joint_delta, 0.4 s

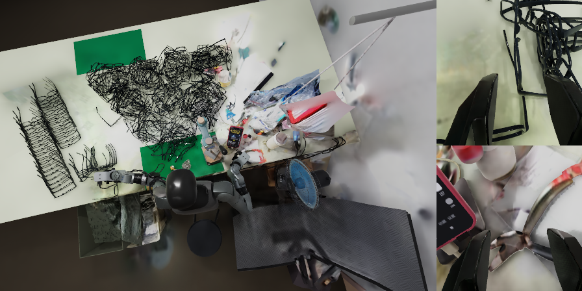R joints 25 -27 -8 -45 72 18 -56, 167 -296 56, 58 -49 -65, -75 -64 -18, 44. L joints -46 29 75 12 10 47 17, 182 544 87, 13 86 -49, 99 -12 5, 35. Camera 77 -130 1133, 16 -3 -99, -18 -98 0

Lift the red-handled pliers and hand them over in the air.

R421520491538515499358501 L500500500500500500500501
